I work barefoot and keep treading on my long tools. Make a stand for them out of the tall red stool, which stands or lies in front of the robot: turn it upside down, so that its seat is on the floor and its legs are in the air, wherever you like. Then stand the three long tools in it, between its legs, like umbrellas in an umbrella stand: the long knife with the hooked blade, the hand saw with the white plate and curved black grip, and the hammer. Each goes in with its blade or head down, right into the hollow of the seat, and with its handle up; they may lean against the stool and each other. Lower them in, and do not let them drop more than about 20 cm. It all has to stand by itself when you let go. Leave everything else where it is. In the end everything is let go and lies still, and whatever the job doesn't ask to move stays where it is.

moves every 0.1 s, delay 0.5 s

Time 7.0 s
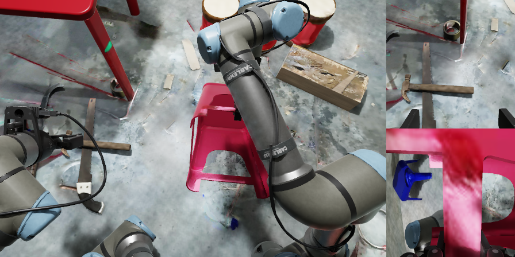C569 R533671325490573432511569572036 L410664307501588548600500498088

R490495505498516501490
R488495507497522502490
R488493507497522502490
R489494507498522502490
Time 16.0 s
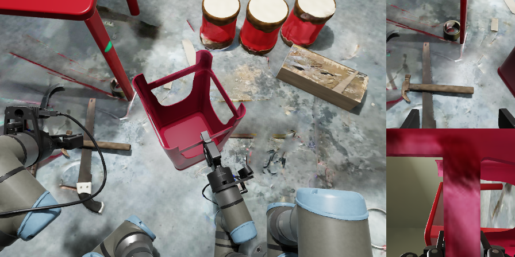C569 R509683316466494594497600506036 L410664307501588548600500498088

hold
hold
hold
hold
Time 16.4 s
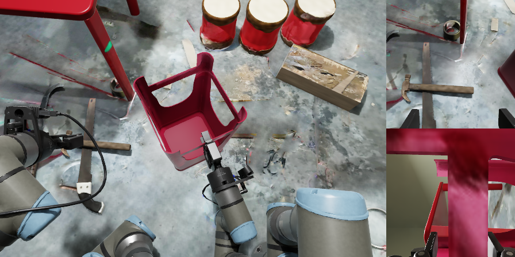C569 R509683316466494594498600506069 L410664307501588548600500498088

hold
hold
hold
hold
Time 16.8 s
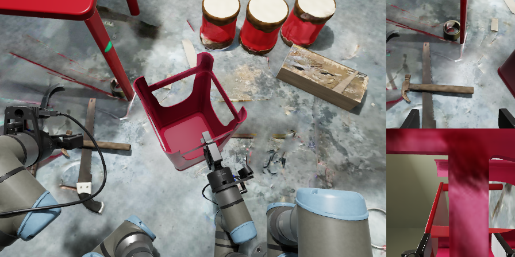C569 R509683316466494594497600506070 L410664307501588548600500498088

R502501495500500499518
R504501489500500500518
R506501484500500500517
R507500484
R507500484
R506500486
R503476492
R502452498
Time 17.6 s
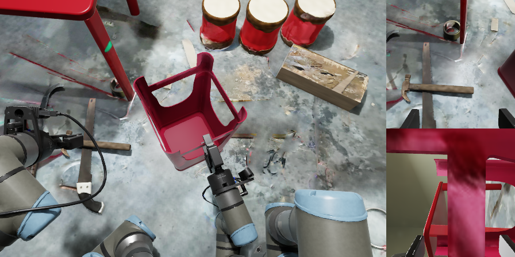C569 R509683313466494594498600505088 L410664307501588548600500498088

R502432501
R501434500
R501434500
R501434500
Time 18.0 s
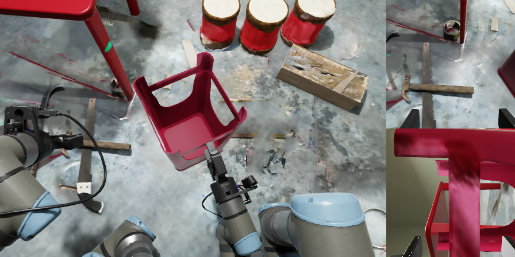C569 R511683308466494594498600505088 L410664307501588548600500498088

R502433500
R502433500
R502457500
R501482500
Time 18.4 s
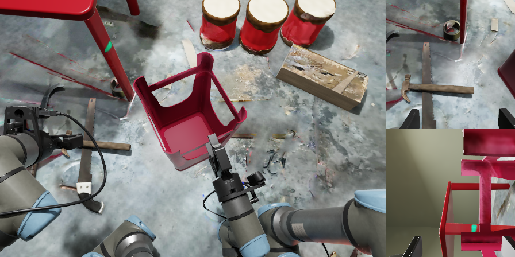C569 R511659308466494594498600505088 L410664307501588548600500498088

hold
hold
hold
R506500504500502500500
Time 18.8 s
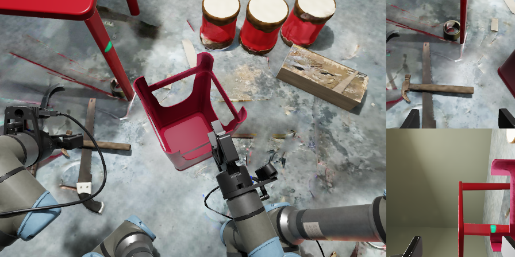C569 R512636308466494594498600505088 L410664307501588548600500498088

R521500513500506500500
R543500525500512500500
R566500534500518500500
R585500537500523500500
R599500534500526500500
R607499527500528500500
